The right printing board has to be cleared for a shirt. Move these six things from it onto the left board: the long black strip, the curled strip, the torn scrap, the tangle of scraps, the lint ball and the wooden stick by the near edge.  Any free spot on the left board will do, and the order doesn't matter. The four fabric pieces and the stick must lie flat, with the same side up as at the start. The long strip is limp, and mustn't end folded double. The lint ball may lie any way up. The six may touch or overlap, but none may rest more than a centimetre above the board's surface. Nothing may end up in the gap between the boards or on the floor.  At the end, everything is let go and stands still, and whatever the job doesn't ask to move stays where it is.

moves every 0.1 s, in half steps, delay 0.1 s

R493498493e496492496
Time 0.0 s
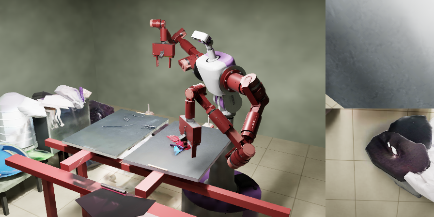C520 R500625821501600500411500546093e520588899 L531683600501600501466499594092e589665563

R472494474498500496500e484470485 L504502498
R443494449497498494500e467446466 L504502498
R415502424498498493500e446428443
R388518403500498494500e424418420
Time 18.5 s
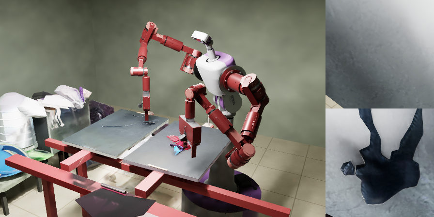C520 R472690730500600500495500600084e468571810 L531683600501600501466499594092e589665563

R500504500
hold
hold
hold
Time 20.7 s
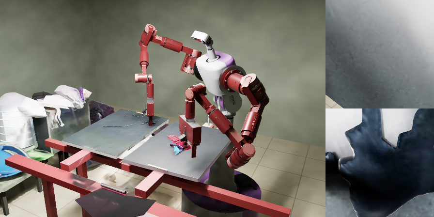C520 R478700731500600501496499600062e467574806 L531683600501600501466499594092e589665563

R500488500
R500476500
R500472500
R500472500
R499472499
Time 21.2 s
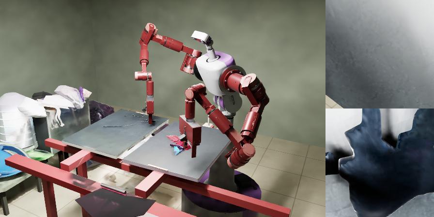C520 R478696731500600501496499600062e468573807 L531683600501600501466499594092e589665563

R499484499
R500496500
hold
hold
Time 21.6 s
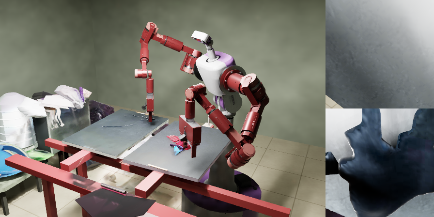C520 R477693731500600501496499600062e469571805 L531683600501600501466499594092e589665563

hold
R518498478500490500490e502502480
R568498432500462500490e508504425
R627500386499436501490e523508368
R669504377500426500490e540516342
R674508398501430499490e547520354
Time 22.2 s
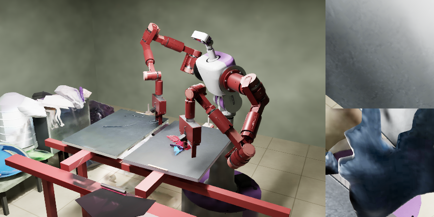C520 R496692714499600500463500593062e472572791 L531683600501600501466499594092e589665563

R624506439501454499490e538516404
R550502479500482500490e516506463
R508502497
hold
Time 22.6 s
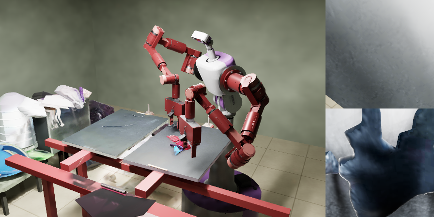C520 R517693702500600500438500579062e478575772 L531683600501600501466499594092e589665563

hold
hold
R500510500
R500520500
R500522500
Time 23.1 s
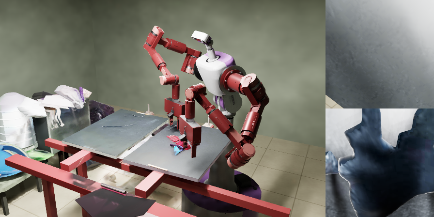C520 R517695703500600500438500579062e477576772 L531683600501600501466499594092e589665563

R500518500e487528499
R500516500e486530500
R501516501
R500508500500500500519
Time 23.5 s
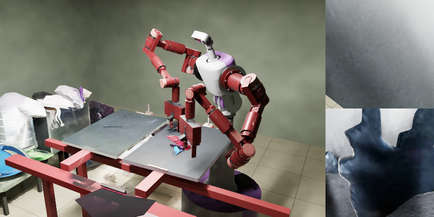C520 R517699703500600500438500579062e476580771 L531683600501600501466499594092e589665563

R500500500500500500519
R500500500500500500506
hold
hold
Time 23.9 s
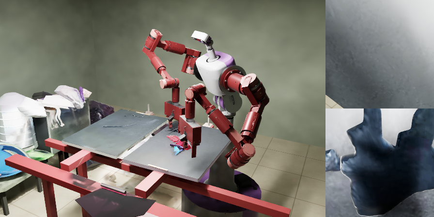C520 R517699703500600500438500579080e476580771 L531683600501600501466499594092e589665563

hold
R500488500
R500478500
R500474500500500500460e492502512
R500472500500500500460e492504512
R501472499500500500469
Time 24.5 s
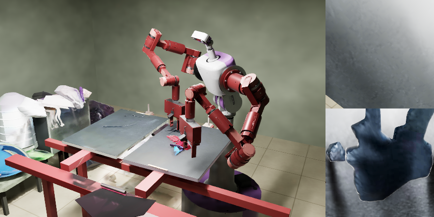C520 R517694703500600500438500579045e475580773 L531683600501600501466499594092e589665563

R500484500500500500482
R500496500500500500493
hold
hold
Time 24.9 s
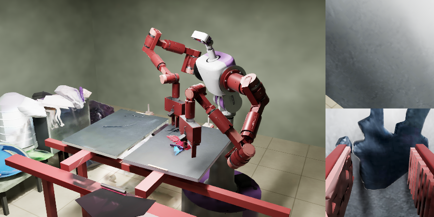C520 R517692702500600500438500579028e474579775 L531683600501600501466499594092e589665563

hold
R478500509500506500500e493498516
R422496533500522503500e479488554
R357492566502544504500e469478600
R316490604502560504500e466472641
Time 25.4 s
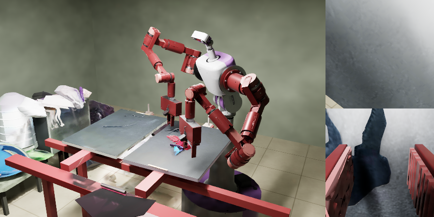C520 R506692708499600501449499586028e472577783 L531683600501600501466499594092e589665563

R304488640500570503500e473474670
R316490665499574501500e488480684
R349494674497570500500e505488681
R388498661497562497500e517496659
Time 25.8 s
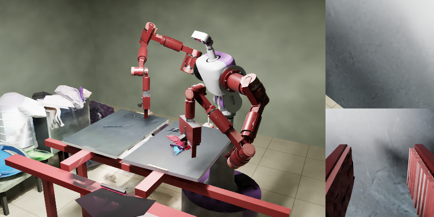C520 R466690739497600502498498600028e468573817 L531683600501600501466499594092e589665563

R426502631496550496500e522502625
R461502582497530497500e518502577
R488500530499512499500e506502528
R499500504
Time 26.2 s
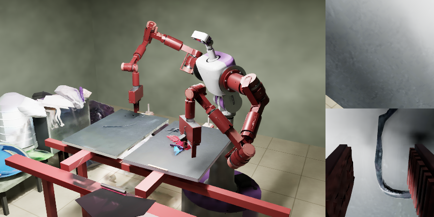C520 R453690763500600501529499596028e471573840 L531683600501600501466499594092e589665563

hold
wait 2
R503512497
R508522494500502500500
R511524494500504500500
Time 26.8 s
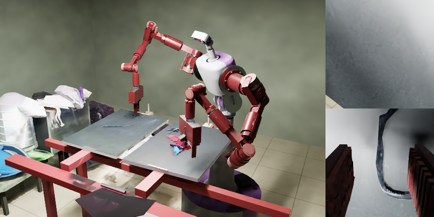C520 R453692762500600500530500595028e471573840 L531683600501600501466499594092e589665563

R510524495
R510522495500504500500
R508516497
R504514498
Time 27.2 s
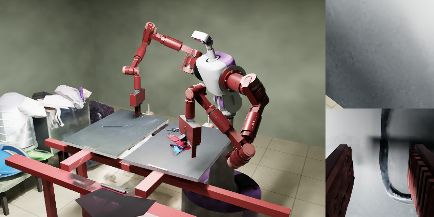C520 R455696760500600500533500595028e470575838 L531683600501600501466499594092e589665563

R501516499
R500514500
R500510500
R500508500
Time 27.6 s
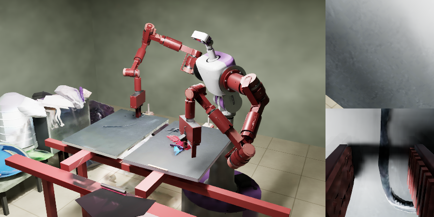C520 R456699760500600500532500595028e469576837 L531683600501600501466499594092e589665563

R500504500500500500473
R500502500500500500473
R500500500500500500494
hold
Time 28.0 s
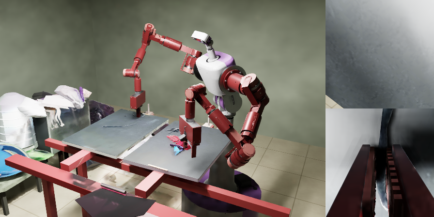C520 R456700761500600500533500595005e469576837 L531683600501600501466499594092e589665563

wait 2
R499488499
R499476499
R500472500
R500472500
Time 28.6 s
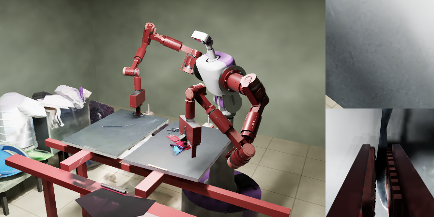C520 R456697761500600500533500595005e470575837 L531683600501600501466499594092e589665563

R500474500
R499486501
hold
hold
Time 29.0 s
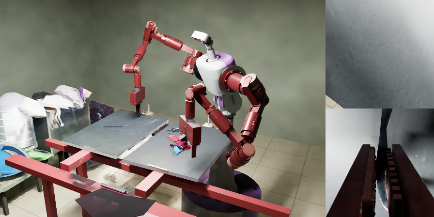C520 R456693761500600500533500595005e471573838 L531683600501600501466499594092e589665563

hold
R504498487500496500496e498498487
R513494454501490501496e492494456
R529490412502482504496e486490415
R555488373500472506496e490488380
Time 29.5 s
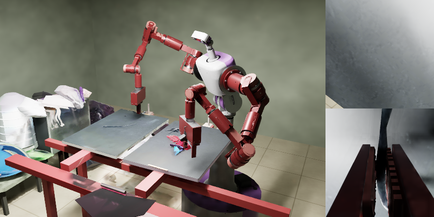C520 R459691751498600501525500597005e470572827 L531683600501600501466499594092e589665563

R585490349502466504496e496490353
R617494336502462504496e508496331
R651500335501458501496e526502324
R677508348501458499496e542510325
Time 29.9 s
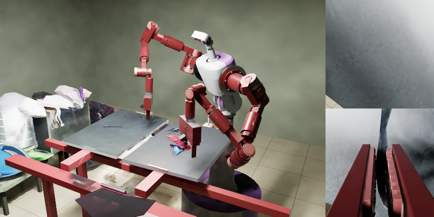C520 R478689721496600500502500600005e471571800 L531683600501600501466499594092e589665563

R692514373500460497496e555516340
R691516400501464496496e563520358
R672516429501470496496e563522384
R637514457501476496496e552518417
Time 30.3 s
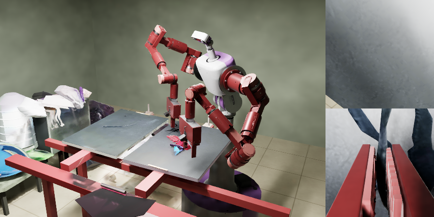C520 R518692695498600500474500597005e481574768 L531683600501600501466499594092e589665563

R584508478501486496496e533510451
R531504494e512504484
R504502498
hold
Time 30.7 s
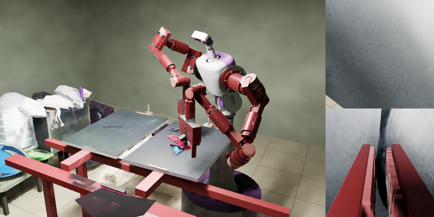C520 R532693691500600500466500594005e488576758 L531683600501600501466499594092e589665563

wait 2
R500510500
R500520500
R501522501
R501518501e480540498
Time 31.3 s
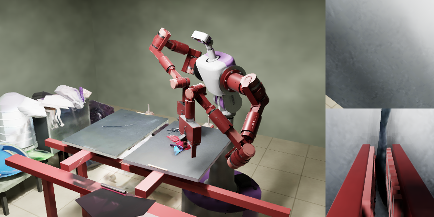C520 R532696691500600500466500594005e487578757 L531683600501600501466499594092e589665563

R500516500e475546501
R503516500
R501508499500500500518
R500500500500500500518
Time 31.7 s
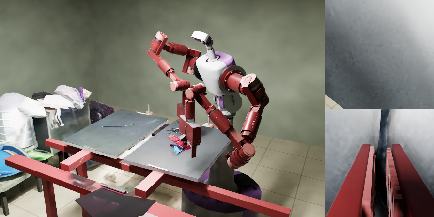C520 R532699691500600500466500594011e484583757 L531683600501600501466499594092e589665563

R500500500500500500506
hold
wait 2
R500488500
R500478500
